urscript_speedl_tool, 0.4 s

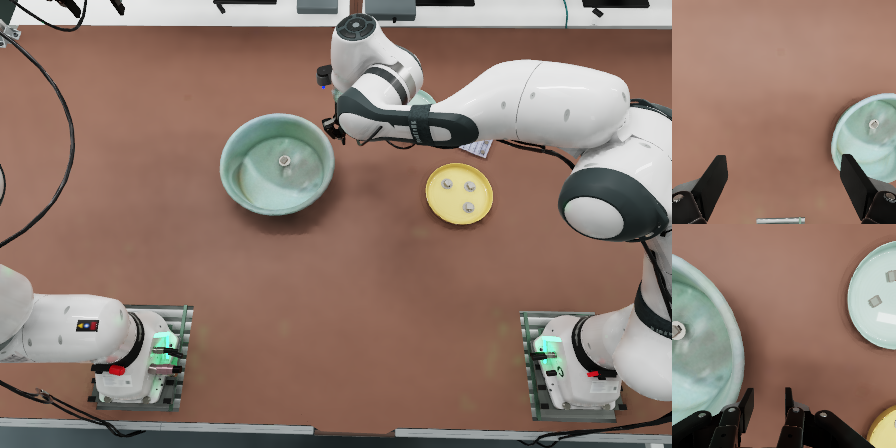R 29 884 542, 0 100 0, 97 0 25, 34. L -480 621 671, 5 100 3, 100 -5 0, 89. Camera 1038, -1 94 33, 100 1 0

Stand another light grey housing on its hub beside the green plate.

speedl(in_tool([-0.071, 0.263, 0.027, 0.22, -0.59, 1.00]), a=5) # right
rq_move(157) # right
speedl(in_tool([0.000, 0.000, 0.000, 0.00, 0.00, 0.00]), a=5) # left
rq_move(0) # left
